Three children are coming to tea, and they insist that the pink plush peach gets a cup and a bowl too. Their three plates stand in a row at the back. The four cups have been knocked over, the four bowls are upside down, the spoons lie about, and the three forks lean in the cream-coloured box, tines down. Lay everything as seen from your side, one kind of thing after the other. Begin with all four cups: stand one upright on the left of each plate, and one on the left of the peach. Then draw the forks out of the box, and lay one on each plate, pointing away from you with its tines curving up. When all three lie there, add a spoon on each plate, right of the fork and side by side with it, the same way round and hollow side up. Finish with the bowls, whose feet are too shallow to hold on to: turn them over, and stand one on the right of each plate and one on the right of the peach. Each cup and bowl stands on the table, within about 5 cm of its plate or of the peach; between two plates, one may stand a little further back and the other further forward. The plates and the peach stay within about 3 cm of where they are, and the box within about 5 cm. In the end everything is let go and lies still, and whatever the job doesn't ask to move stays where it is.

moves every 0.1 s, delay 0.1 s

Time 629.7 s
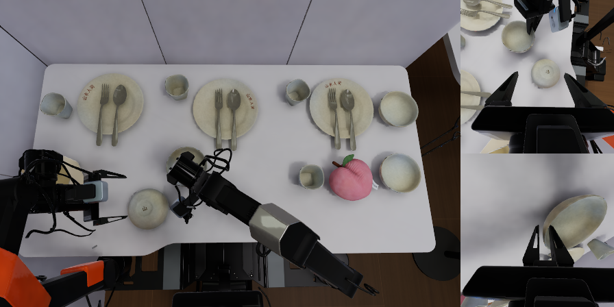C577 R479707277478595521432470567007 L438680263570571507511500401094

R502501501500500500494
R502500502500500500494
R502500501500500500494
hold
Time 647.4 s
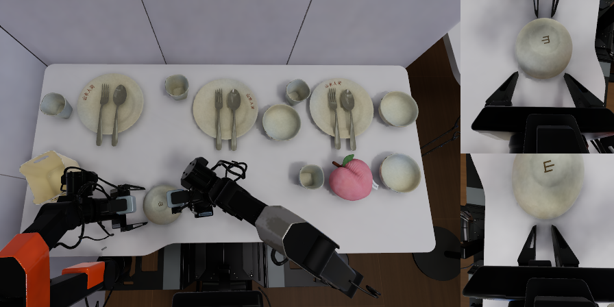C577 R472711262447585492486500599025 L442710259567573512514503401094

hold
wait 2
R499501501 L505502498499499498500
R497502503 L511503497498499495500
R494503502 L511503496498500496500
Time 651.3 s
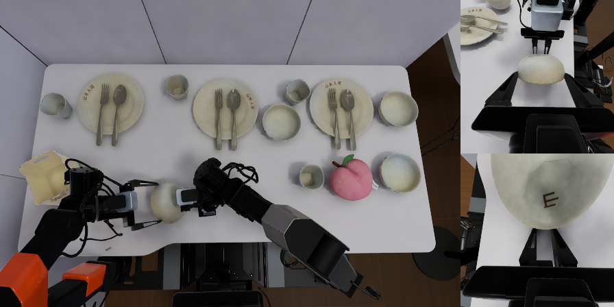C577 R471712262432573491487500599022 L457692260585552512514500401094

R499499498499498504500 L512501498499501499500
R501499498500498504500 L512502498
R502499499 L511504498498500501500
R503499499 L511505498
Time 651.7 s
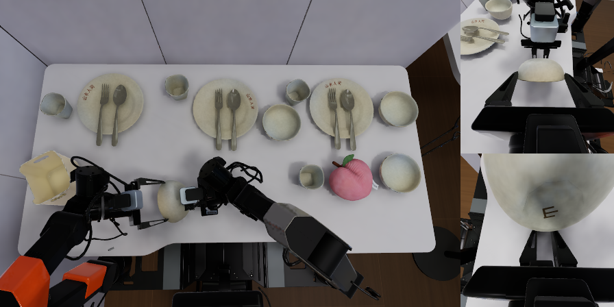C577 R472712263429570490486500599022 L462690261586549513514500401094

R504500500 L511505499
R505499501 L512506499498500501500
R505499501 L512507499
R506499501 L512508499498499502500
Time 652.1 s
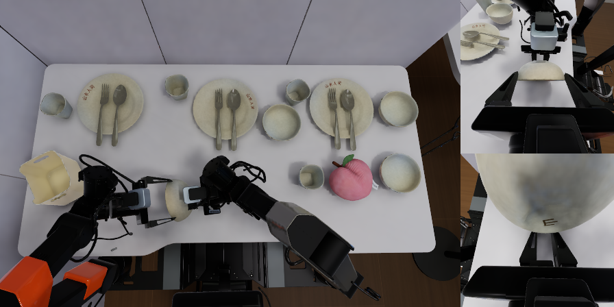C577 R473712263429570490486500599022 L466689262587548513515500401094

R507499501 L512509499498499503500
R507499500 L513510498498500502500
R507499500 L513511499497500502500
R507499501 L512511499497500502500
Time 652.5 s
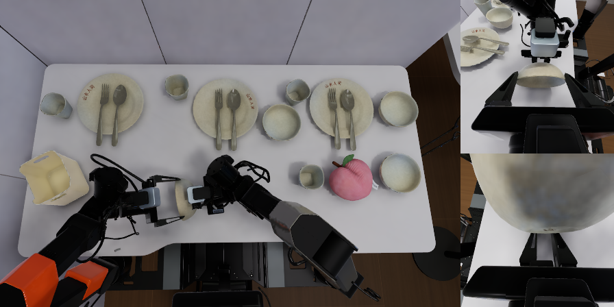C577 R476712263429570490485500599022 L472689263587548514515501401094

R504499501 L506505498497500503500
R502499501 L501498497497500503500
R502499500 L495492496497500502500
R504499500 L492487497
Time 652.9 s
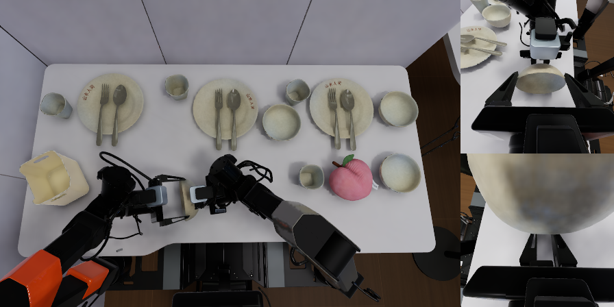C577 R477712264429569490485500599022 L474689262586550512515498401094

R505499501 L486486499
R505499502 L483490499
R504499502 L483494499
R503499501 L489496500
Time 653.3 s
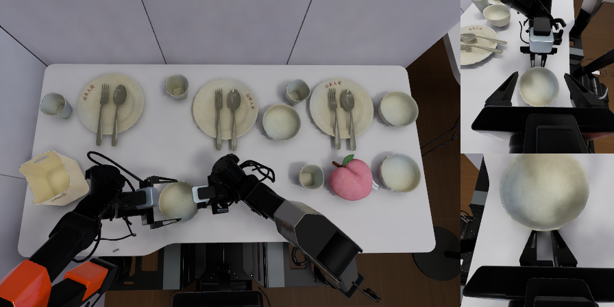C577 R479712264429570489485500599022 L469685261586551511514498401094

R502499501 L491497500
R503499501 L491498499
R503499501 L491498499
R503499501 L492499500
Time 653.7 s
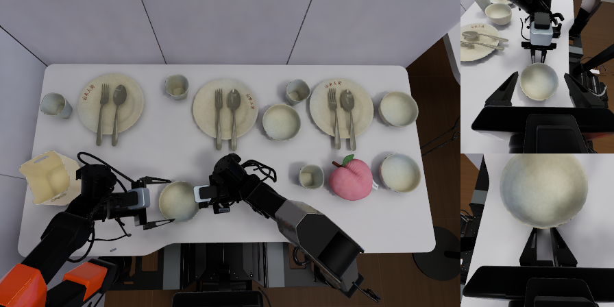C577 R480711264429569490485500599022 L465685260585551511514498401094

R503499501 L492499500
R503500500 L492499499
R502500500 L494499499
L497498500
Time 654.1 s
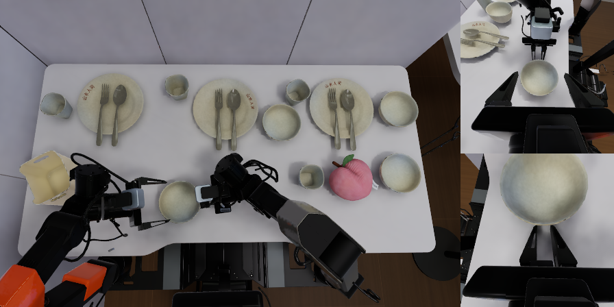C577 R481712264429570490485500599022 L462685260585551512515498401094

L499498500
hold
hold
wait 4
R512491501499503500500 L501501497501500505460
